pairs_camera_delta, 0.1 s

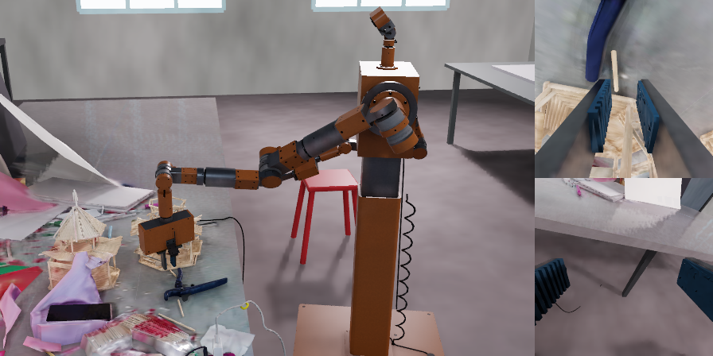R 51 -26 2519, -92 33 21, -3 -59 81, 88. L -300 259 1852, -3 86 51, -84 25 -48, 20. Base. Camera 920, 0 -94 -34

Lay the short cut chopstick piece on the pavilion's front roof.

R: position x=+0 y=+0 z=+0 | L: position x=-4 y=+8 z=+5 rotation rx=+0.0 ry=+0.0 rz=+0.2 grip=-1 | base forward=+0 left=+0 turn_left=+0.0
